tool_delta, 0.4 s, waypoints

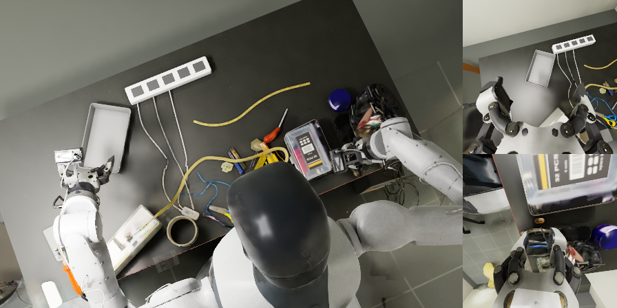R 361 1735 323, -35 94 -5, -22 -3 98, 41. L -381 1518 279, -10 61 79, 99 -1 13, 121. Camera 1800, 0 98 19, 100 0 0

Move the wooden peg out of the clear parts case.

R505503508494469497497
